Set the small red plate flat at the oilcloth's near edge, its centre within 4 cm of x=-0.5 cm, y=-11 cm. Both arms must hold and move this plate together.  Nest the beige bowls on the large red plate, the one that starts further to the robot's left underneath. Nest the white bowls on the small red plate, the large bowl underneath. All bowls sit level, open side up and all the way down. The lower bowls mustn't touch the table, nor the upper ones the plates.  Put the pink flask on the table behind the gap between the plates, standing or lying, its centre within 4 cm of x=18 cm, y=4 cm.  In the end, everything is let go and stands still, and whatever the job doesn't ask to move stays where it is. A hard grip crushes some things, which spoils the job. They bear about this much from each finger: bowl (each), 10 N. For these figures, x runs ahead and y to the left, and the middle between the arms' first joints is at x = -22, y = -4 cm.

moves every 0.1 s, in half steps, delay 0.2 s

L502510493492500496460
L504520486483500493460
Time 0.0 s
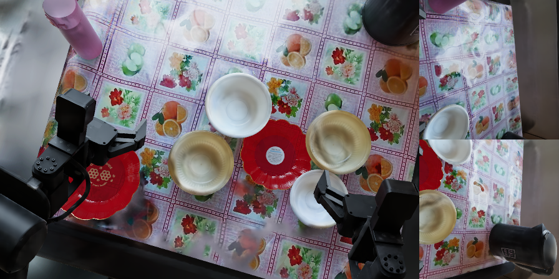C579 R563693272508561579599502488107e547683158 L459692303536559572590499457107e412685198

L505536477468498485460
L507548470455496479460
L505558469447494477461e460498565
L499572456433494473472e439492566
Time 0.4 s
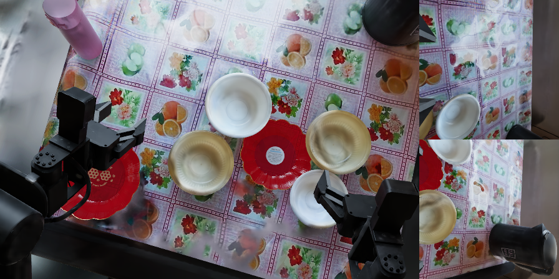C579 R563693272508561579599502488107e547683158 L463699298542568561589483458057e414686201

L499582446418492465487e423482562
L500590439408492460500e407472557
L501598437401490460500e406466553
L503606436402490464500e418466551
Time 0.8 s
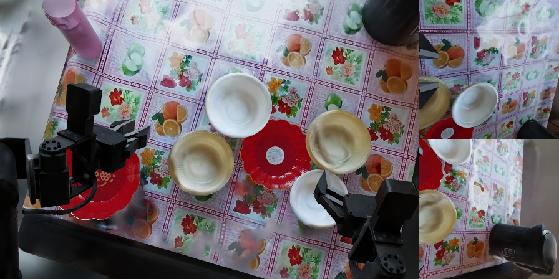C579 R563693272508561579599502488107e547683158 L466709291551576540585461465030e408685208

L504600448423492476500e446476540
L510582465454498487500
L524544482478500490500
L518532492489500497500
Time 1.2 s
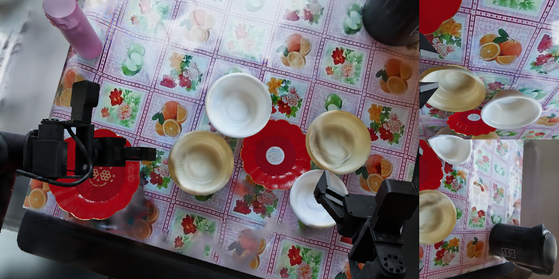C579 R563693272508561579599502488107e547683158 L469726282566575503575434496030e398681216

L514514498e490494507
L506504498e483492505
L497502499
hold
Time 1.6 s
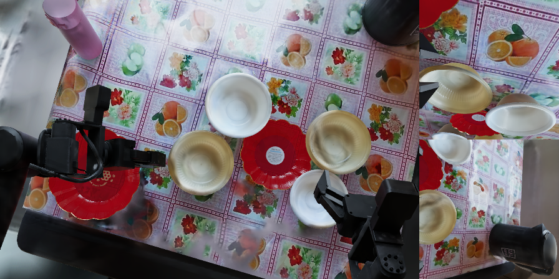C579 R563693272508561579599502488107e547683158 L471730281567574499574433500030e398681218

hold
hold
L508514499
L519526500
L532534500
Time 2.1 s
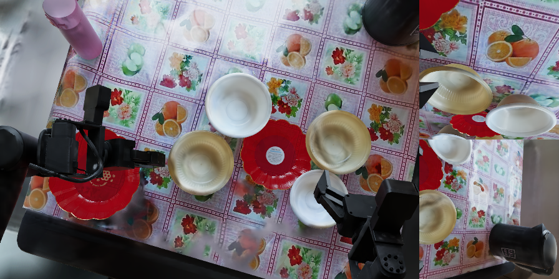C579 R563693272508561579599502488107e547683158 L471731281566575500575434499030e398681218

L536538501e513506508
L534532500e507502508
L525528498502502499500
L517520501
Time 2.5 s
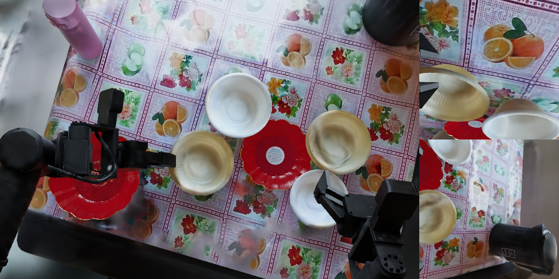C579 R563693272508561579599502488107e547683158 L478738281567574499574433499030e401683219

L515514500
L508506499
L506502498
hold
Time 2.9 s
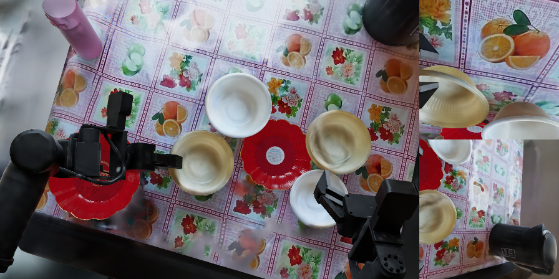C579 R563693272508561579599502488107e547683158 L480741281567574500574433498030e402683220

hold
L506498500500498500478
L509498501500498500478
L506496500499500498485
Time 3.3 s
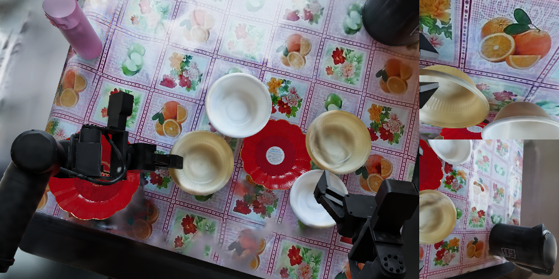C579 R563693272508561579599502488107e547683158 L480742281567575500575433499023e403684220

L504498499
L500480500
L497462499
L470436499
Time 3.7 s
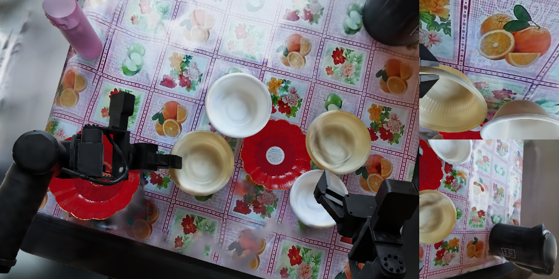C579 R563693272508561579599502488107e547683158 L481740281567574500574433499010e402683219

L444422497
L401440494
L374460488e405440480
L357482487e406432475
